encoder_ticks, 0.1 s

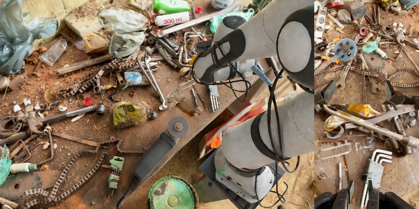R joints -26 -6 -6 -168 0 162 -3, 280 -489 80, 0 1 -100, -48 -88 -1, 30. L joints 9 -63 5 -164 -2 127 10, 345 384 396, 46 0 -89, 4 -100 2, 89. Camera 69 9 970, 30 -28 -91, -68 -73 0
1752,1981,1981,131,2045,3887,2012,30,2148,1327,2101,186,2025,3496,2158,89

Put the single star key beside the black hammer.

1775,1964,2017,109,2042,3899,2090,29,2148,1327,2101,186,2025,3496,2158,89
